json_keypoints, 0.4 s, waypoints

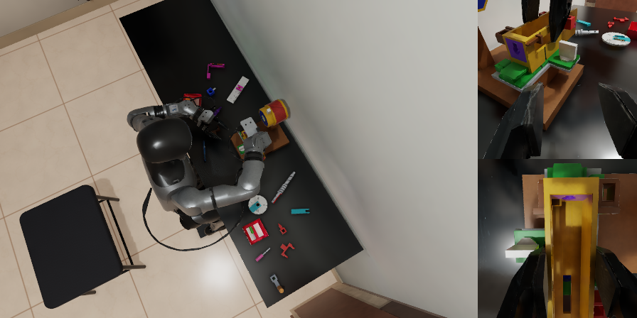R 308 21 104, -1 35 -94, 100 3 0, 35. L 220 102 103, 51 -83 -24, -85 -52 0, 45. Camera 87 -322 1257, 12 25 -96, 90 -44 0
{"right": {"points": [308.8, -21.0, 217.0, 280.4, 20.0, 104.4, 335.3, 21.5, 104.5]}, "left": {"points": [158.9, 201.3, 132.2, 191.8, 85.0, 102.9, 247.6, 119.1, 103.1]}}

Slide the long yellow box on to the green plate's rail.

{"right": {"points": [308.3, -13.1, 216.2, 296.5, 30.1, 104.4, 316.5, 30.8, 104.4]}, "left": {"points": [159.1, 201.3, 132.4, 191.8, 84.9, 103.2, 247.9, 119.1, 103.4]}}
